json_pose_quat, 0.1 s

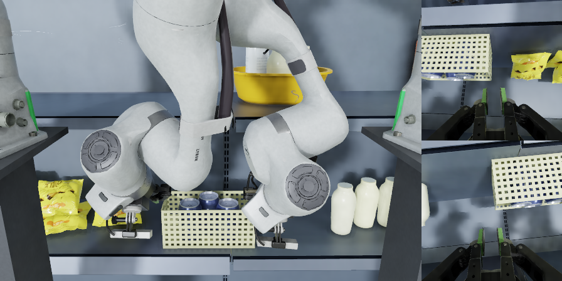R 213 -130 183, 88 3 -48, -1 100 5, 25. L 213 159 174, 77 -6 -63, 3 100 -5, 25. Camera -573 -1 565, 96 1 -29, 1 -100 0
{"right": {"position": [0.213, -0.130, 0.183], "rotation": [0.511, 0.008, 0.860, 0.023], "gripper": 0.025}, "left": {"position": [0.213, 0.159, 0.174], "rotation": [0.427, 0.005, 0.904, -0.028], "gripper": 0.025}}

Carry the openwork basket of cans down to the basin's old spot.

{"right": {"position": [0.212, -0.130, 0.178], "rotation": [0.508, 0.008, 0.861, 0.022]}, "left": {"position": [0.215, 0.159, 0.170], "rotation": [0.428, 0.006, 0.903, -0.028], "gripper": 0.024}}
